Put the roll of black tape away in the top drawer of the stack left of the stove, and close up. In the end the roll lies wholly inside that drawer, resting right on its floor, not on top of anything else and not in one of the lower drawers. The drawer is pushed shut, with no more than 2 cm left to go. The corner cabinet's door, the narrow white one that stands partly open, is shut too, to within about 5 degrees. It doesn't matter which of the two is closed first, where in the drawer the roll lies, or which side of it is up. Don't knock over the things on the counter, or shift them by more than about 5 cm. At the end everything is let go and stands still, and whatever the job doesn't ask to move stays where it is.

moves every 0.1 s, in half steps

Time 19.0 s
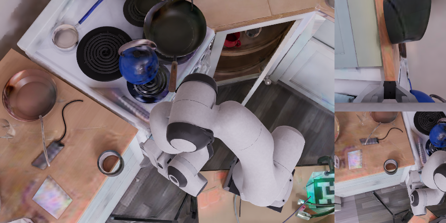C576 R476898314422525557485403521000e517768312

R480576498521470507500
R484568502514478508500e438582443
R487558507510484507500e449570440
R486550506509484508500
R484542502506486508500
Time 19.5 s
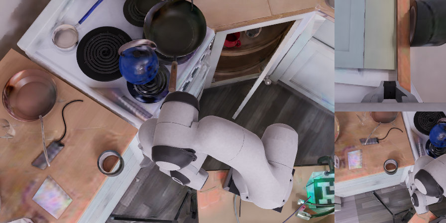C576 R473908315415516549486401509000e507780303

R489538503504488507500e469550443
R493536507503490506500e472548440
R493534507503490506500
R493532504504492507500
R494530506504494507500e478548437
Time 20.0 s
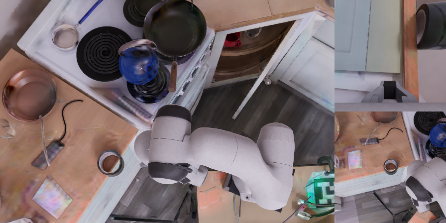C576 R471912315411513544489401505000e503786295

R499526507503496506500e482540447
R500522506
R501516501
R503514503
R504512507
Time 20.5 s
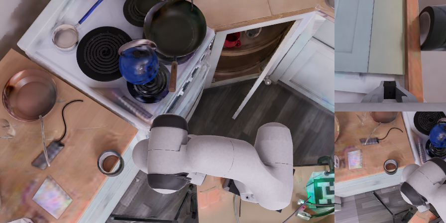C576 R471913315410511542490401504000e502789289

R506510508
R503510506
R501510501
R500506500
hold
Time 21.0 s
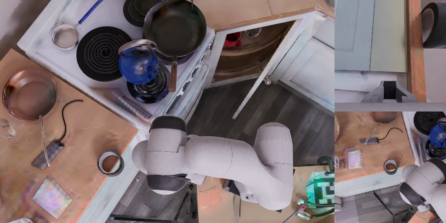C576 R472915316410510543491401504000e501791289

hold
hold
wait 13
R481490517
R461484538
R450486543e505480474
